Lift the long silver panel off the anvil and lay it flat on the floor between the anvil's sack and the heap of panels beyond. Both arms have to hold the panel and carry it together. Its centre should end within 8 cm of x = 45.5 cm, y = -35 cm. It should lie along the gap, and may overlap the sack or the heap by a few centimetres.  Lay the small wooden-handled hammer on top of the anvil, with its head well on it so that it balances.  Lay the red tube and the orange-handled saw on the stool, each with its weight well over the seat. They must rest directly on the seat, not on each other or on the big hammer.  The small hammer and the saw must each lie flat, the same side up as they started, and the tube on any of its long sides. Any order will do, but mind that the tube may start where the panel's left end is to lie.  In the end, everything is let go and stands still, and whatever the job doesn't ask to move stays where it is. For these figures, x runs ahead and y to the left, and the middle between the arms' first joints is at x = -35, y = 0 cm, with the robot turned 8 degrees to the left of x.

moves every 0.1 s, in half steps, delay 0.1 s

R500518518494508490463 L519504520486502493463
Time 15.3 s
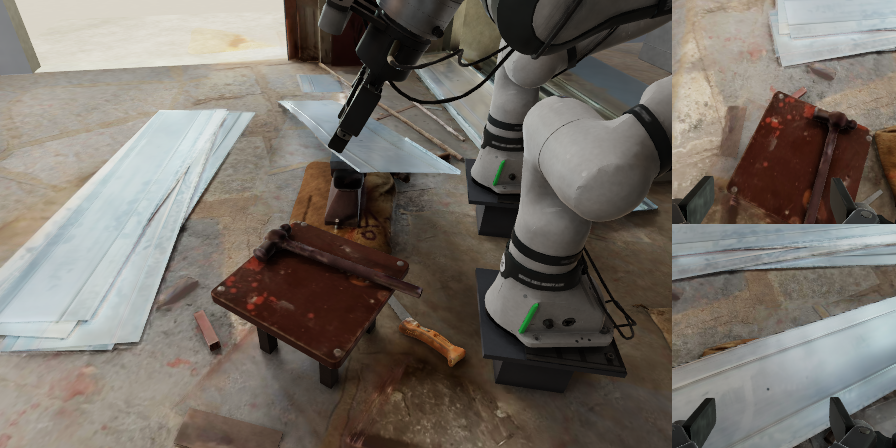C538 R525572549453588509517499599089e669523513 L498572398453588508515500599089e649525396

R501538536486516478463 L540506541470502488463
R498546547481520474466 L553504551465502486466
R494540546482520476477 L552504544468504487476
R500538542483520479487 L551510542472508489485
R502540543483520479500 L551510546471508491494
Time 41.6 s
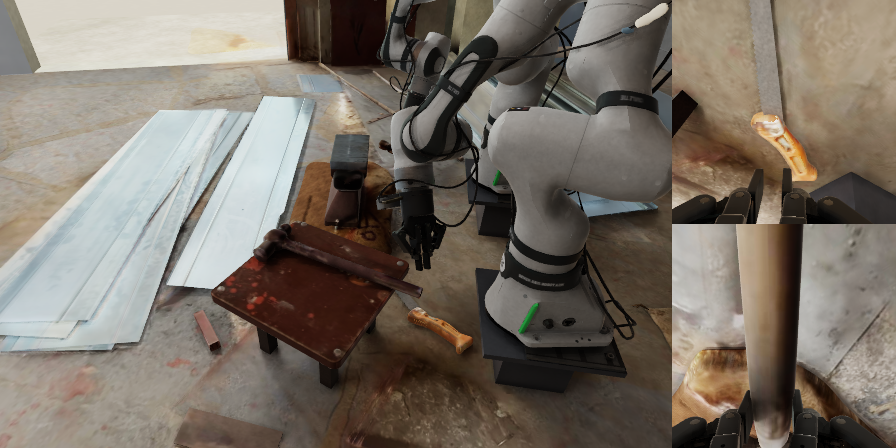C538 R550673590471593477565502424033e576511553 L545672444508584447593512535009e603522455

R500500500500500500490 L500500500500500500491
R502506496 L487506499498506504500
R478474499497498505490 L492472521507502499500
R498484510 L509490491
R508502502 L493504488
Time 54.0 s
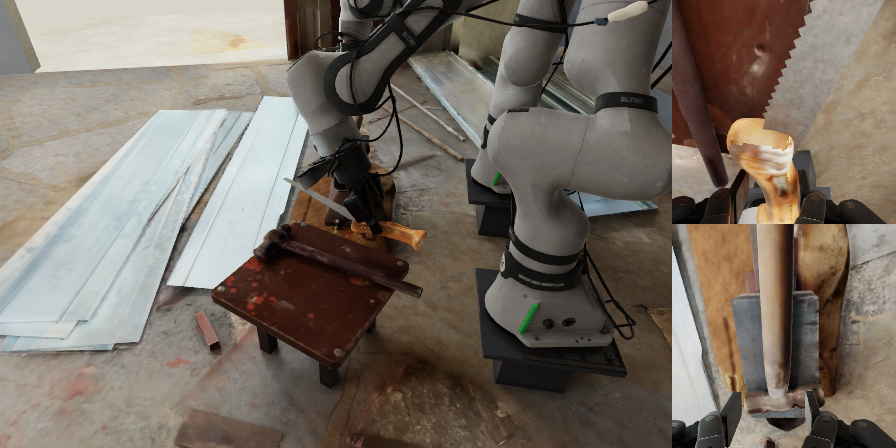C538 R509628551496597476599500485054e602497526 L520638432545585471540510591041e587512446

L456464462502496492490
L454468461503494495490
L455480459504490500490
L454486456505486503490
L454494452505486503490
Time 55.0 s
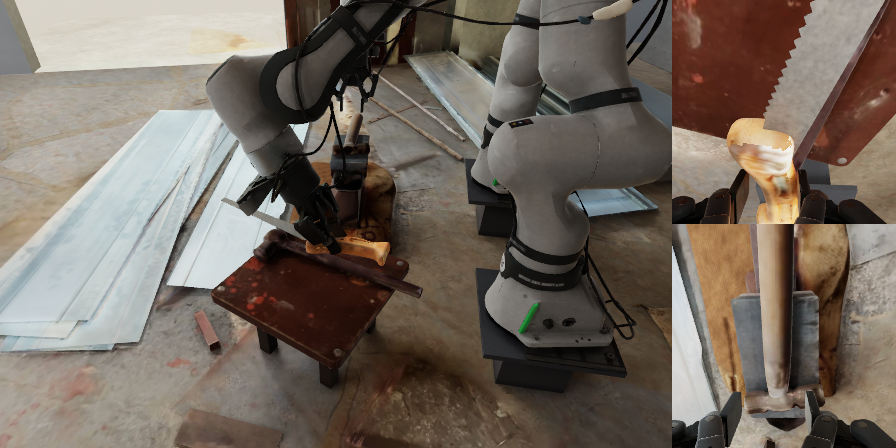C538 R509628551496597476599500485054e602497526 L498632406551585484523504597041e564514443

L454518452498500499490
L456522453
L457532455499500497490
L460540459499498497490e439548511
L468548469
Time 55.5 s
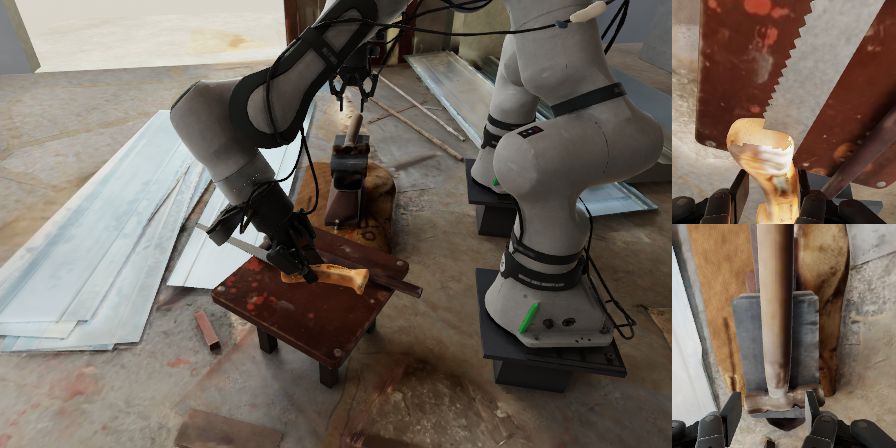C538 R509628551496597476599500485054e602497526 L488638393552584483522506597041e550521444

L477546483
L484540492
L487522494
L491520496
L494522499
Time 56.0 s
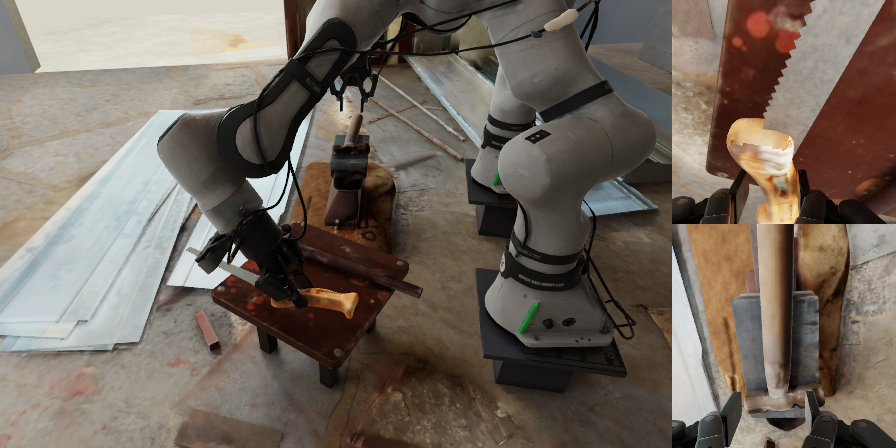C538 R509628551496597476599500485054e602497526 L485646390553583483521506598041e543528445

L496526500
L495524497
L494518499
L494518499
L496520500
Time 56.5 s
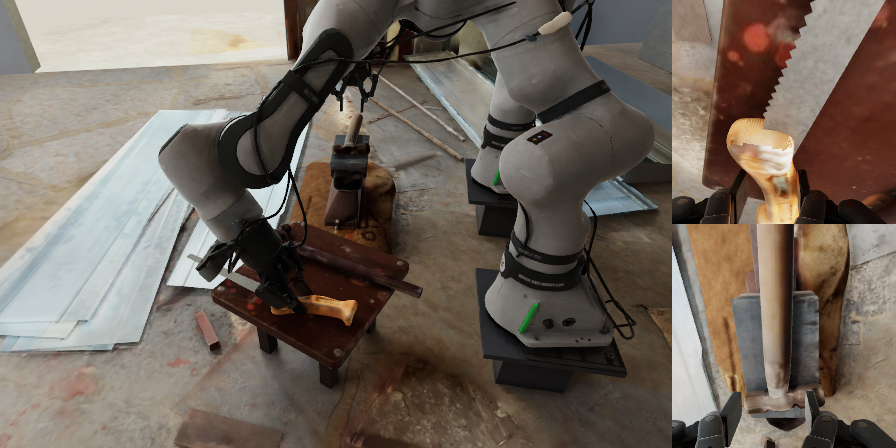C538 R509628551496597476599500485054e602497526 L484650390553583483521506597041e541531445

L494520499
L496512500
L496506500
L496502503
L496502503
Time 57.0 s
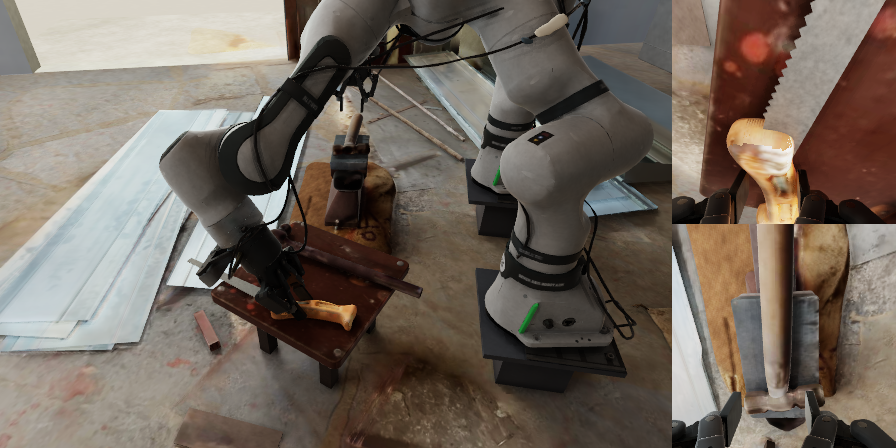C538 R509628551496597476599500485054e602497526 L484652389553583483522506597041e540532445

L497502501
hold
hold
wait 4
L497500501498500499522
L497500501498500499522
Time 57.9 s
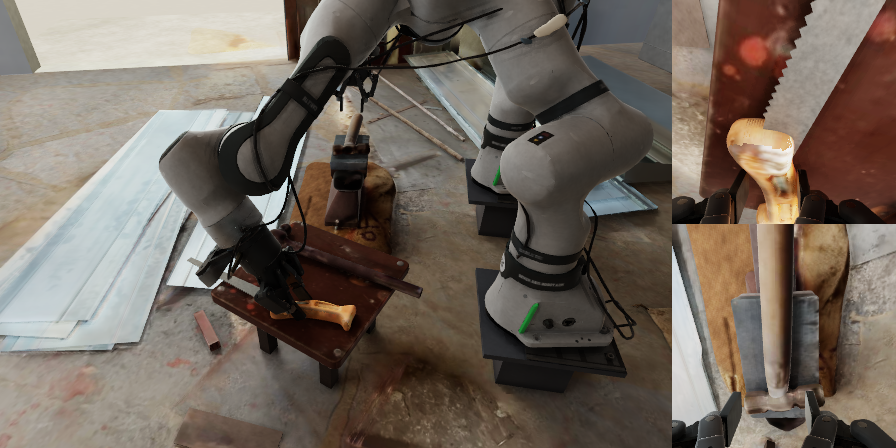C538 R509628551496597476599500485054e602497526 L484653389552583483522506597041e539532446

L499498502498500499522
L500496500500500500514
L473464511499502502505
L448434522500506504500
L439430531500510504500
